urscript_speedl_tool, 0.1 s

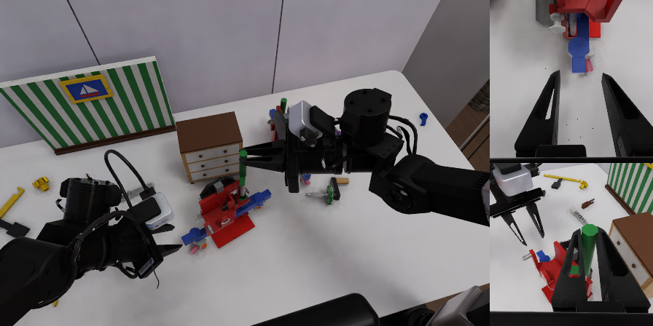R 3 425 274, -98 17 9, 9 0 100, 12. L -132 566 188, 55 76 34, 53 0 -85, 34. Camera 663, 0 85 52, 100 0 0

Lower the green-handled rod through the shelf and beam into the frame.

speedl(in_tool([-0.025, 0.001, 0.006, 0.00, 0.00, 0.00]), a=5) # right
rq_move(255) # right
speedl(in_tool([0.000, 0.000, 0.000, 0.00, 0.00, 0.00]), a=5) # left
rq_move(159) # left
